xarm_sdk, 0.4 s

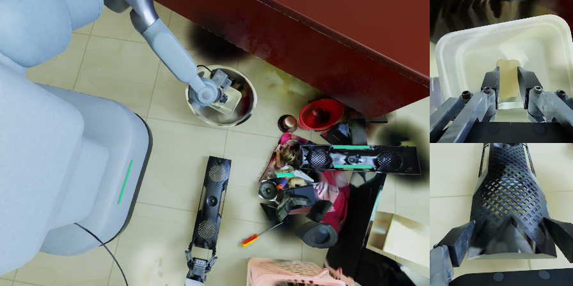R 363 -165 52, -3 80 -60, 100 5 3, 84. L 300 476 55, 18 39 -90, 90 -43 -1, 21. Camera 357 65 1002, -5 19 -98, 97 23 0
right.set_servo_cartesian([362.9, -164.7, 51.7, 177.4, -53.2, 95.1])
right.set_gripper_position(702)
left.set_servo_cartesian([299.9, 476.0, 54.5, -179.5, -25.7, 64.4])
left.set_gripper_position(173)

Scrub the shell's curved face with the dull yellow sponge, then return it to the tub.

right.set_servo_cartesian([352.5, -172.3, 42.0, 179.7, -52.0, 93.3])
right.set_gripper_position(684)
left.set_servo_cartesian([308.6, 420.9, 127.4, -186.3, -27.8, 44.4])
left.set_gripper_position(37)
